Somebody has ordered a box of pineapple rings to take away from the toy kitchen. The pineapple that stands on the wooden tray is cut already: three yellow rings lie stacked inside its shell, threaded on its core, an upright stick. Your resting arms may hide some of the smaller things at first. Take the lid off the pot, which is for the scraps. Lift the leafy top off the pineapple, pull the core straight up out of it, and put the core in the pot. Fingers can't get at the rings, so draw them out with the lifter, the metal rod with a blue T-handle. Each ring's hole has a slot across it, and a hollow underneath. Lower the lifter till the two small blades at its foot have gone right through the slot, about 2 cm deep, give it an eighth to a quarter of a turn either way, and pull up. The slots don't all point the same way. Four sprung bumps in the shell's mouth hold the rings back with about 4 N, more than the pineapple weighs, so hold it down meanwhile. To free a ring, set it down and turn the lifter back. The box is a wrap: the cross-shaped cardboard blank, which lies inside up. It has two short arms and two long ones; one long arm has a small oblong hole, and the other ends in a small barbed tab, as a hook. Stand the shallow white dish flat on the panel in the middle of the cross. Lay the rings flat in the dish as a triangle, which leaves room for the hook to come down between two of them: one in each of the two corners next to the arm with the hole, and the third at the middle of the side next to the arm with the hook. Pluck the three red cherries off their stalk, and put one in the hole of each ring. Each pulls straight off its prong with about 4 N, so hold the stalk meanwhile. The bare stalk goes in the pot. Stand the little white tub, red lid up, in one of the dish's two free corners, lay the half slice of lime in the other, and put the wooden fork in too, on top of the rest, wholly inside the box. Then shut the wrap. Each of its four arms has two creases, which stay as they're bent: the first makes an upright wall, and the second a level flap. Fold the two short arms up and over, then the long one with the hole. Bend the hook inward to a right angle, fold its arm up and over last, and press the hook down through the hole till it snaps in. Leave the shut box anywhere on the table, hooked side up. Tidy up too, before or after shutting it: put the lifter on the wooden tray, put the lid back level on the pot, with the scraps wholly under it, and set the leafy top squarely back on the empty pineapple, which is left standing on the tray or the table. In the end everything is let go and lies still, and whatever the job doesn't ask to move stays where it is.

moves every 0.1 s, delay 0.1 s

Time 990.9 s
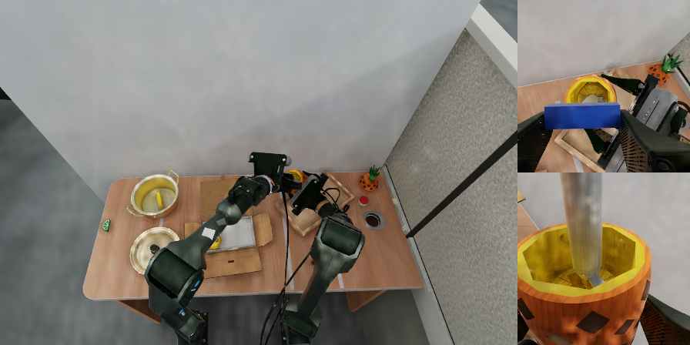C556 R533724393453534582560444557082 L520695377545568558589470467056

L502509502
L500507501
L499506499
L498504499
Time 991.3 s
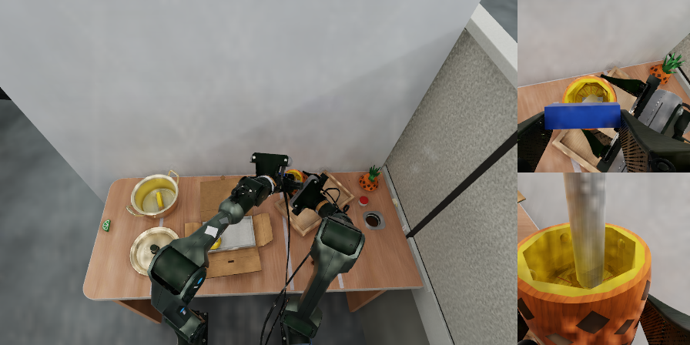C556 R533724393453534582560444557082 L521697377545568559589470467056

L498504499
L498504498
L498504498
L498503499
L499502499
hold
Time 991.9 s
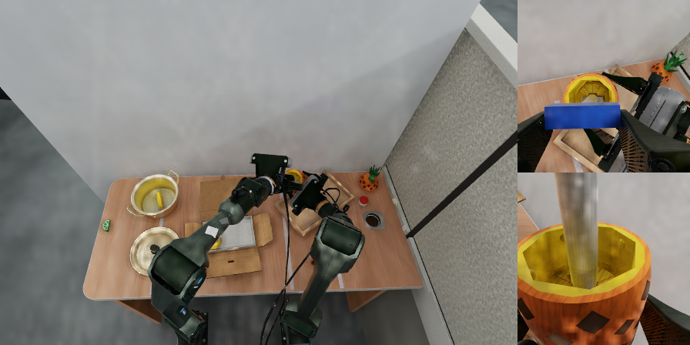C556 R533724393453534582560444557082 L521698377544568558590470467056

hold
hold
hold
hold
L501499500
L501499501
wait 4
L502500501
L502502502
L503504503
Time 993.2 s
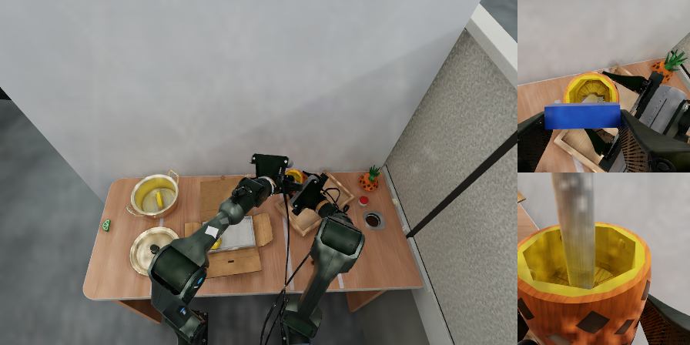C556 R533724393453534582560444557082 L521698377544568558590471467056

L504505503
L504506503
L505507504
L504505503
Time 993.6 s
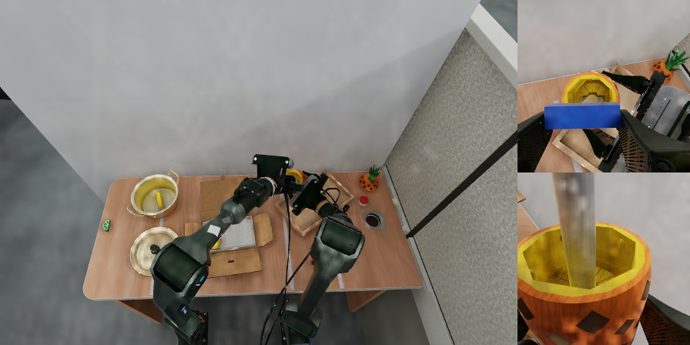C556 R533724393453534582560444557082 L522700378544568558590470467056

L503506503
L504506503
L503505503
L502503502
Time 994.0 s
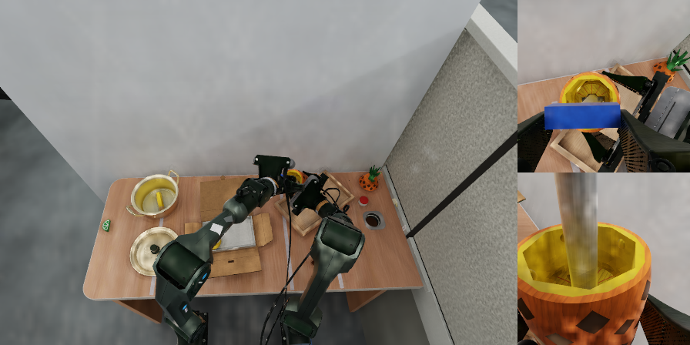C556 R533724393453534582560444557082 L523702379544568558590470467056

hold
hold
hold
L501500500498496498490
L501500500496492497490
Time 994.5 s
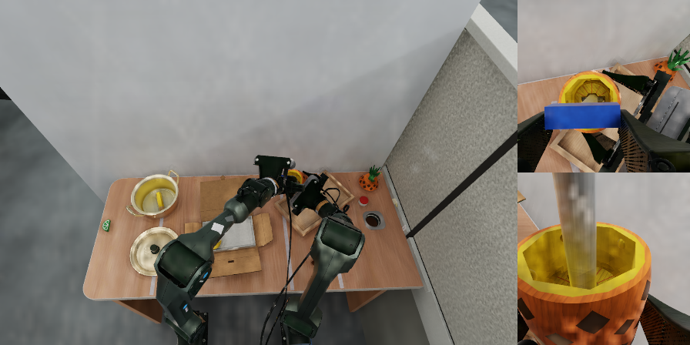C556 R533724393453534582560444557082 L523702379544568558590470467056

L501500500493487494490
L500501500491484493490
L499501499489482492490
L498501499488481492490
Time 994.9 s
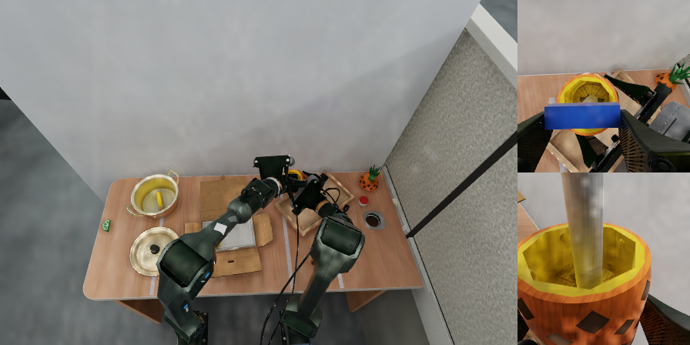C556 R533724393453534582560444557082 L524702380540569560591461485056

L498501499488480492490
L498501499488480492490
L498501499488480492490
L498501499488480493490
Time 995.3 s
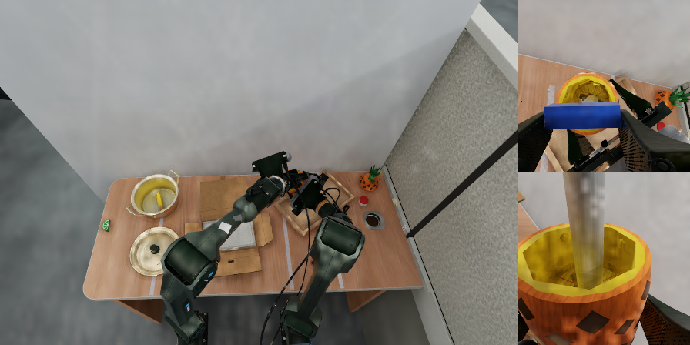C556 R533724393453534582560444557082 L525701380534573560587451511056

L498501499488480493490
L497501499489480493490
L497502499489480493490
L497502499489480493490
